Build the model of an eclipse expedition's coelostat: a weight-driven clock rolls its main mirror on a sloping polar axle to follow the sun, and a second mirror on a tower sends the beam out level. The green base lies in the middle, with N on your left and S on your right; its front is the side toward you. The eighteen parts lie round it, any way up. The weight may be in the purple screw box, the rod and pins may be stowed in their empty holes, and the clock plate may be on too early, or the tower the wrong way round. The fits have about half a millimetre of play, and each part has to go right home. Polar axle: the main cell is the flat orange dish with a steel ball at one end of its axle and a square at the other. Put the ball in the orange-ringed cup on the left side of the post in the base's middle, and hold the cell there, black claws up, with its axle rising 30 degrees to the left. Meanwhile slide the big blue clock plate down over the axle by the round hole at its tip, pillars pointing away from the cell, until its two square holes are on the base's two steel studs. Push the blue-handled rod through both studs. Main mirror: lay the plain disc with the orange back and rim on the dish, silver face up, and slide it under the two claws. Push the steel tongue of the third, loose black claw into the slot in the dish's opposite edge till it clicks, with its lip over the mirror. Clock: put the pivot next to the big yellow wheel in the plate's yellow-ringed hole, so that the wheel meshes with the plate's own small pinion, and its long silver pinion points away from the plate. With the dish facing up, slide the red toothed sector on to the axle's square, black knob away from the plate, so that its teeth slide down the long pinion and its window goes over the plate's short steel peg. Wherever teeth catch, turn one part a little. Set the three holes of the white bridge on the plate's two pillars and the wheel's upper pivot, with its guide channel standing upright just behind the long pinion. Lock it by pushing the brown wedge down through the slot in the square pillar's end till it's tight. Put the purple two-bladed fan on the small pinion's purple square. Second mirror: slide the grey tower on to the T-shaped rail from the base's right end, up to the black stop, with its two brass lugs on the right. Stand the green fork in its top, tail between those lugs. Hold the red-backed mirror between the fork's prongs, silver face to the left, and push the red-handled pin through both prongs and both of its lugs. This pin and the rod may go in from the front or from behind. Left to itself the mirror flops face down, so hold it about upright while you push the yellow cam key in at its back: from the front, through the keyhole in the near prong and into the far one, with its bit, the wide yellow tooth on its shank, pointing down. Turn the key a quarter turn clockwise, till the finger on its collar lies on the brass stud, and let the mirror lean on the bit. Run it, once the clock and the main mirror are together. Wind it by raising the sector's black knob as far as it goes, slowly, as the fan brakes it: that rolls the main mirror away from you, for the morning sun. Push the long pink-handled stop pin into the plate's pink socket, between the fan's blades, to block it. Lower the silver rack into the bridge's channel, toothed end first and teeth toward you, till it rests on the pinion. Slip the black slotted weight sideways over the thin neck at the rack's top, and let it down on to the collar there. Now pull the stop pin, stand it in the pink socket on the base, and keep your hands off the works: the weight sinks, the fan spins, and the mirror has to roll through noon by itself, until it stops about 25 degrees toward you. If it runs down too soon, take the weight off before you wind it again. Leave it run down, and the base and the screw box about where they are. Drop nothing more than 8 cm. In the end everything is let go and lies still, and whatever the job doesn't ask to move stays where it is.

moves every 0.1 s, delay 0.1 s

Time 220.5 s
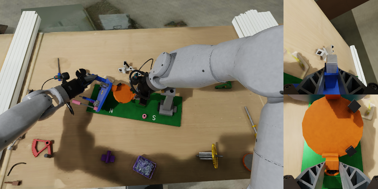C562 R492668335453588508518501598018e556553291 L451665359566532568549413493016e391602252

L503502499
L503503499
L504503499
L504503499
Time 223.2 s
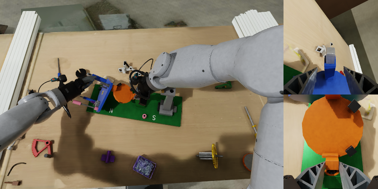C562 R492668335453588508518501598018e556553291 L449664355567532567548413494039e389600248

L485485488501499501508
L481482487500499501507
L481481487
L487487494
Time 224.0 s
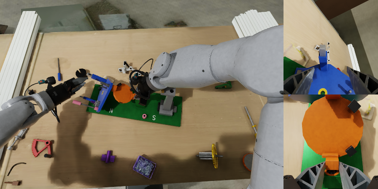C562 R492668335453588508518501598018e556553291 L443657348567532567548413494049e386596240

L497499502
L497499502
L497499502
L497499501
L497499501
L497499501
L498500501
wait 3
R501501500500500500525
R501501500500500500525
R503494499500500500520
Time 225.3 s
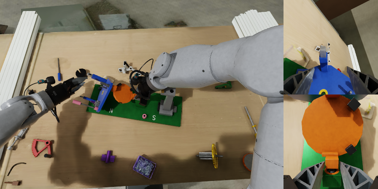C562 R493668334453588508518501598030e556553290 L442657349566532568549413494049e386596239

R503487499
R504483500
R504483501
R506481500500500501507
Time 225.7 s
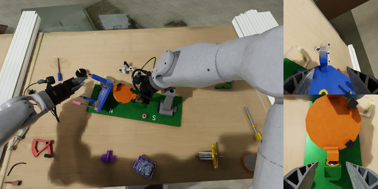C562 R495665334454588508518501598041e558550289 L442657349566532568549413494049e386596239

R507478500501500501507
R507477501501500502506
R507477500
R504485501
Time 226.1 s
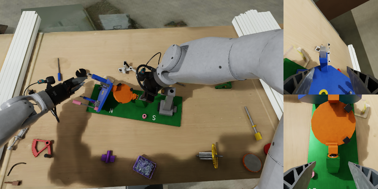C562 R499658333454588507518501598049e561546285 L442657349566532568549413494049e386596239

R499492501
R497497500
R497497501
R497497501
R498498501
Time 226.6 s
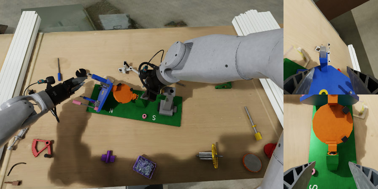C562 R500656333453588508518501598050e562544284 L442657349566532568549413494049e386596239

R498498501
R498498501
R498498501
R498498501
R498499501
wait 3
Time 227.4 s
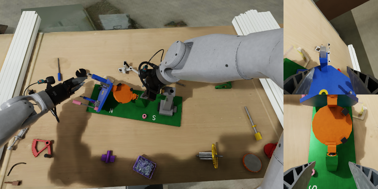C562 R500655333453588508518501598050e562544284 L442657349566532568549413494049e386595239

hold
L490480503498499506500
L480461506495498513500
L476442511496498515500
L478442511496498515500
L488462507499499509500
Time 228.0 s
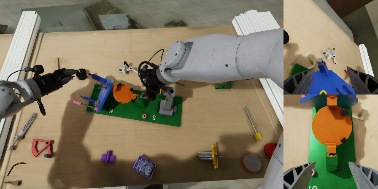C562 R500655333453588508518501598050e562544284 L434644351557550566564423503049e385592234

L499482504
hold
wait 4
L500506501499500501500e500500502
L496520505498498505500e501500508
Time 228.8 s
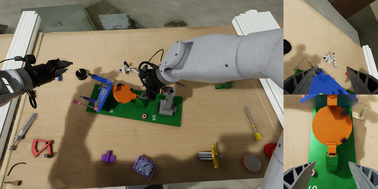C562 R500655333453588508518501598050e562544284 L432637352554553566568427503049e385590234

L489539510496496511500e502500515
L483553512494494517500e504500523
L476560513493493522500e506498528
L470559512494493525500e508495531
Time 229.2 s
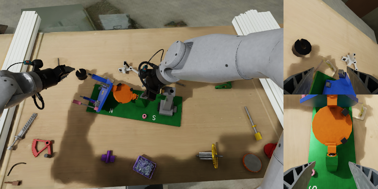C562 R500655333453588508518501598050e562544284 L426654356537566566580441513049e386590240

L462552511496494527500e509493531
L456541510497494529500e511491530
L453528509499495528500e511489527
L457514509500496525500e510489522
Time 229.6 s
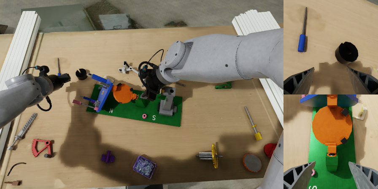C562 R500655333453588508518501598050e562544284 L409674360502577564594477524049e389587252

L463505507501497520500e508491517
L478500505501499512500e506494510
L491500502500499505500e502497504
L497499502
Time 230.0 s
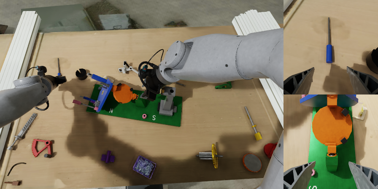C562 R500655333453588508518501598050e562544284 L397677362482575564596500527049e392584258

hold
hold
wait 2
L500505503501500500490
L499511505501500500490
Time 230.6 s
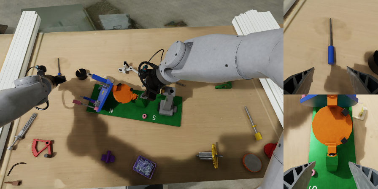C562 R500655333453588508518501598050e562544284 L397677363481574564596500528047e393584258

L499515505500501500494
L499512504
L498512505
L498513506
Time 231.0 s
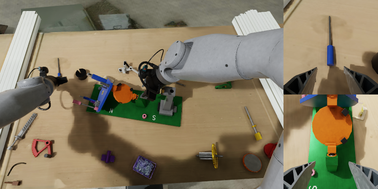C562 R500655333453588508518501598050e562544284 L396681365482574565596500527040e394586261

L498514506501500500500
L498512507
L498512507
L498510509
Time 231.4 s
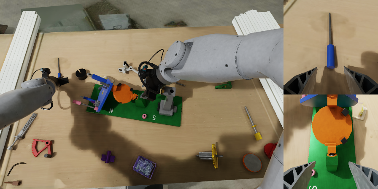C562 R500655333453588508518501598050e562544284 L396686368482573566596499527040e397589265

L498511509
L498506505500499500460
L499503501500500500460
L500500501500500500474
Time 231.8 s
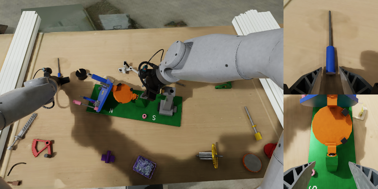C562 R500655333453588508518501598050e562544284 L395689370482573565596499527019e399591268

L500500500500500500487
L500500500500500500487
L500500500500500500487
L500489500
L500477500
L499469501
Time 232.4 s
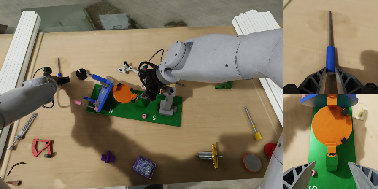C562 R500655333453588508518501598050e562544284 L395687370482574565596499527013e398590267

L499469501
L507467487500503496490
L515464473500506492490
L518463465501506491490
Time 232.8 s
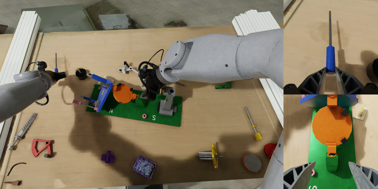C562 R500655333453588508518501598050e562544284 L398675367487575565597496524013e394585259

L518462465501506491490
L519462465501507490490
L519461466501507490490
L519461466501506490490
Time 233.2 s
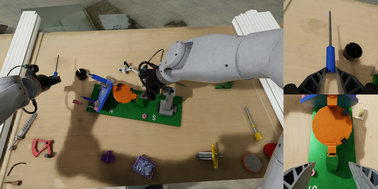C562 R500655333453588508518501598050e562544284 L405661352503576565598484514013e386584239

L519460468502506490490
L519460468502506490490
L519460467502506490490
L519460467502506491490
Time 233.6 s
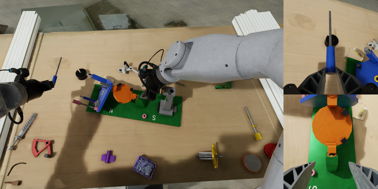C562 R500655333453588508518501598050e562544284 L414647337520575563595470505013e384592221

L518461467502506491490
L511476481502504494490
L502491495
hold
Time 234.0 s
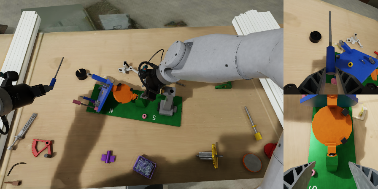C562 R500655333453588508518501598050e562544284 L419636327532571563592461498013e386600211

hold
hold
L499503499e500501499
L498513497500499500490e502504495
L496527492499497499490e504507488
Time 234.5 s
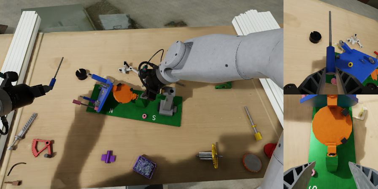C562 R500655333453588508518501598050e562544284 L419636327531571563592461498013e387601210

L497540486499497497490e507510482
L499550480500497497490e510513476
L503556473499498497490e512514472
L510558467499500496490e515513469
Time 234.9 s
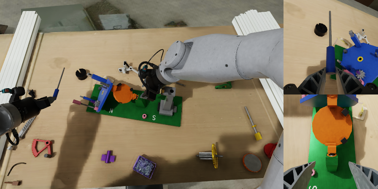C562 R500655333453588508518501598050e562544284 L418652322531569565591459500013e390604202

L516555462501501496490e517511467
L523552457501503495490e520509466
L530546454501504495490e521506467
L533538456501505495490e521504470
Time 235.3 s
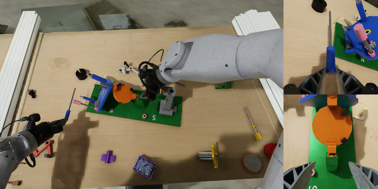C562 R500655333453588508518501598050e562544284 L425672308536566566589456495013e396609190

L535529458501506495490e520502473
L531521464502505496490e518500478
L526514472502504497490e514499483
L516508482500503498490e508499490
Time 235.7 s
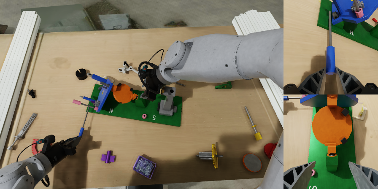C562 R500655333453588508518501598050e562544284 L437682293545561565586452487013e403610181

L507503492e503500496
L502501498
hold
hold
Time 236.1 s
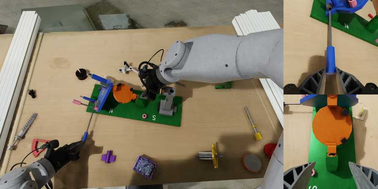C562 R500655333453588508518501598050e562544284 L440683290547561564586450485013e405610179

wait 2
L501501502e499502502
L502501508e495504508
L502500511499500499490e493504510
L501499507e495503507
L500499502
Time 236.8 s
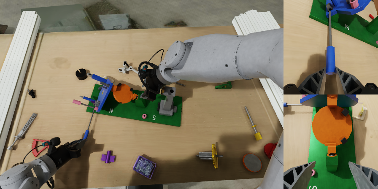C562 R500655333453588508518501598050e562544284 L441684292547561564585450486013e403611181

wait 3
L500500502
L500500503
L500500504
L500501503
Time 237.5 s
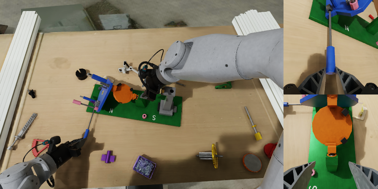C562 R500655333453588508518501598050e562544284 L441683293547561563585450486013e403611182

L500500503
L500500503
L500500504
L501501504
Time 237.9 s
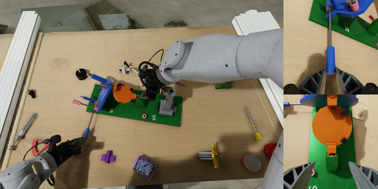C562 R500655333453588508518501598050e562544284 L441683294547561563585450486013e402612182

L501500505
L500500504
L500500503
L500501503
